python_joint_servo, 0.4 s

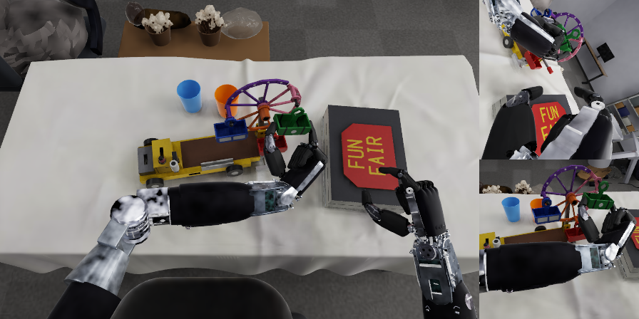R joints 10 -35 -11 -124 14 -5 3, 322 -283 201, 77 60 -22, 51 -38 77, 46, tips 28 7 146, 17 74 142, 2 26 75, -14 30 76, -32 34 79. L joints -82 3 -79 -64 -140 -9 -47, 446 -135 204, 92 7 38, 16 -96 -21, 69, tips -16 2 143, -7 93 137, 6 33 70, 22 35 69, 39 39 69. Camera 112 -23 772, 42 0 -91, -1 -100 0
right.servo_j([0.168, -0.612, -0.197, -2.167, 0.238, -0.095, 0.053])
right.gripper.move(0.046)
right.move_thumb(0.028, 0.007, 0.146)
right.move_index(0.017, 0.074, 0.142)
right.move_middle(0.002, 0.026, 0.075)
right.move_ring(-0.014, 0.030, 0.076)
right.move_little(-0.032, 0.034, 0.079)
left.servo_j([-1.425, 0.058, -1.378, -1.116, -2.437, -0.154, -0.822])
left.gripper.move(0.069)
left.move_thumb(-0.016, 0.002, 0.143)
left.move_index(-0.007, 0.093, 0.137)
left.move_middle(0.006, 0.033, 0.070)
left.move_ring(0.022, 0.035, 0.069)
left.move_little(0.039, 0.039, 0.069)

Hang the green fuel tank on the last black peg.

right.gripper.move(0.050)
left.servo_j([-1.451, 0.047, -1.399, -1.081, -2.405, -0.148, -0.824])
left.gripper.move(0.023)
